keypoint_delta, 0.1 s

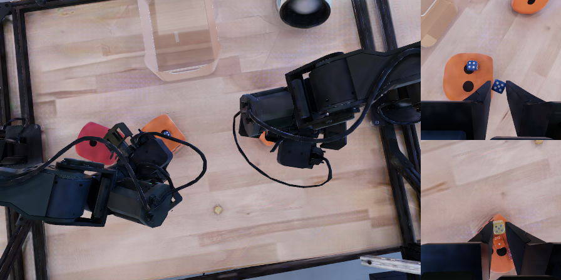R 140 583 52, -4 97 -26, -99 0 15, 15. L -103 587 14, 38 87 31, 62 0 -78, 16. Camera 703, -1 100 9, 100 1 0

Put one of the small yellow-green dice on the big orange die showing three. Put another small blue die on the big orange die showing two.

R516492550476501502507501503 L468491537493499510515498486
